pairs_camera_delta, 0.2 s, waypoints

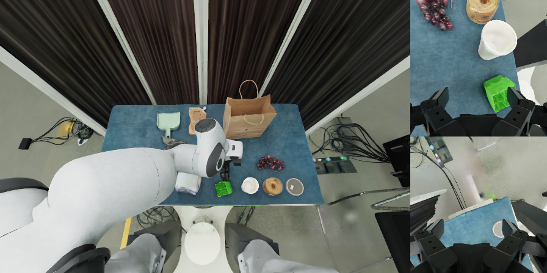R 648 87 556, 0 37 93, -39 86 -34, 85. L 112 150 746, 34 57 75, -16 82 -55, 85. Camera 870, -1 -39 -92

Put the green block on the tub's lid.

R: position x=-1 y=+1 z=+0 rotation rx=+0.1 ry=+0.0 rz=+0.1 grip=-1 | L: position x=-18 y=+28 z=-5 rotation rx=+3.4 ry=-12.2 rz=-3.6
